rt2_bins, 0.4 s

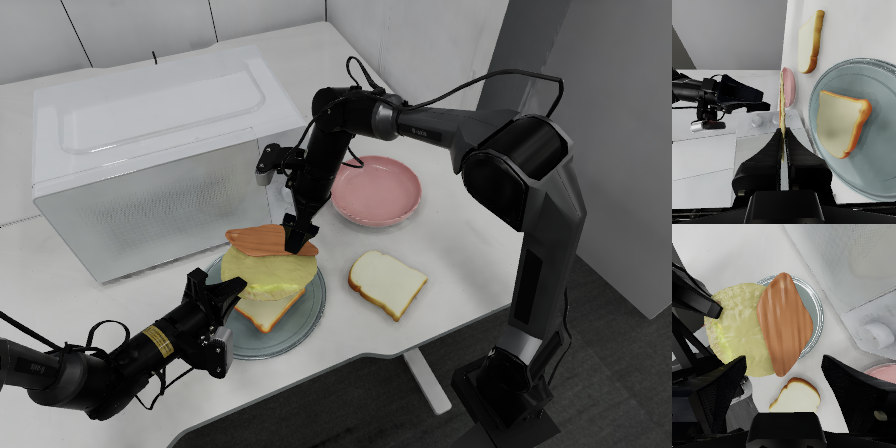R 334 -106 164, -3 35 -93, 85 -49 -21, 99. L 270 19 145, 48 -84 -23, -13 20 -97, 3. Camera -112 21 727, 58 -26 -77, -40 -92 0

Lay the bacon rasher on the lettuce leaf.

0 128 128 128 128 128 128 1 128 122 126 130 126 127 255
